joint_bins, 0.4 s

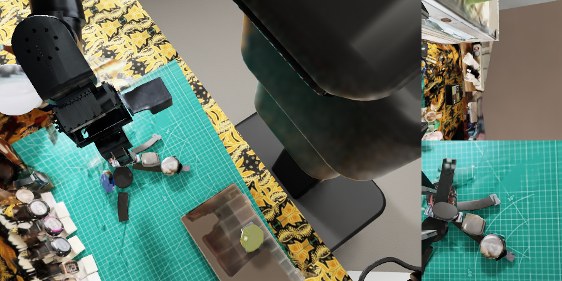R joints -36 -63 79 -120 49 -21 68, 246 -210 98, 0 0 -100, 11 99 0, 43. L joints 70 11 7 -150 9 3 -2, 262 234 294, 96 -13 -23, -14 -99 -1, 107. Camera 227 83 830, -18 -26 -95, -82 58 0

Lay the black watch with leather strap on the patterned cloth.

137 121 129 150 147 116 67 100 128 128 128 128 128 128 128 255
